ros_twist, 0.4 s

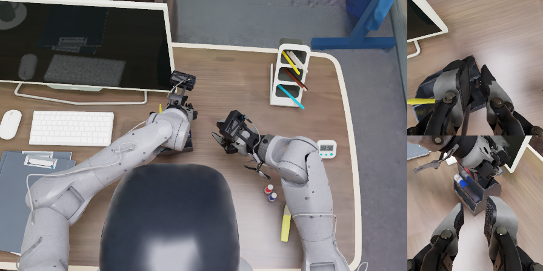R 447 -73 281, 44 82 -37, 88 -47 0, 25. L 560 21 201, 66 -13 -74, -25 -97 -5, 6. Camera 52 -50 1263, 36 1 -93, 3 -100 0

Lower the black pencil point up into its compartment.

right_twist: {linear: {x: 0.000, y: 0.000, z: 0.000}, angular: {x: 0.00, y: 0.00, z: 0.00}}
right_gripper: {position: 0.025}
left_twist: {linear: {x: -0.001, y: -0.002, z: 0.001}, angular: {x: 0.00, y: 0.00, z: 0.00}}
left_gripper: {position: 0.021}
